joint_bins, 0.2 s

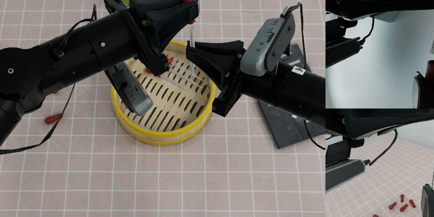R joints 27 65 -52 86 30 -79, 260 -36 345, 51 85 -16, 82 -53 -20, 5. L joints -34 76 -73 -82 30 -115, 283 -19 415, 45 -89 -5, 85 44 -30, 10. Camera -14 6 865, 35 1 -94, -3 -100 -2

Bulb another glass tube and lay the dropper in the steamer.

128 128 128 128 128 128 0 124 126 133 124 124 132 0
